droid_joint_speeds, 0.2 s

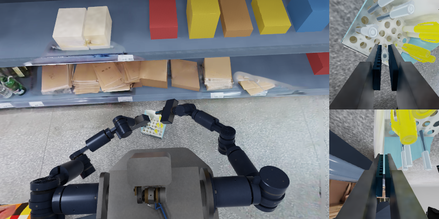R joints 150 -101 -3 29 113 -29 -57, 523 9 160, 23 68 -70, -95 33 0, 3. L joints -110 -91 149 -84 -19 70 -77, 440 90 157, 19 -39 -90, 26 -87 43, 8. Camera -3 -43 1445, 39 0 -92, -4 -100 -2

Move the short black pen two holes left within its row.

[0.00, 0.00, 0.00, 0.00, 0.00, 0.00, 0.00, 1.00, -0.24, -0.24, 0.15, 0.18, 0.07, 0.39, 0.60, 1.00]
